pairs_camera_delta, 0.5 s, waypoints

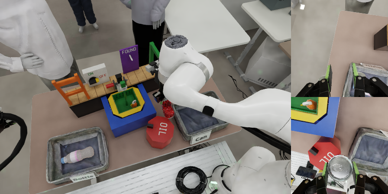R 92 8 810, 0 51 86, 80 -51 30, 51. L -553 111 690, -29 4 96, 84 -47 27, 42. Camera 988, 0 -50 -86

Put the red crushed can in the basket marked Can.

R: position x=+165 y=+14 z=+96 rotation rx=+1.6 ry=+3.0 rz=+6.9 grip=-40 | L: position x=+0 y=+0 z=+0 grip=+1
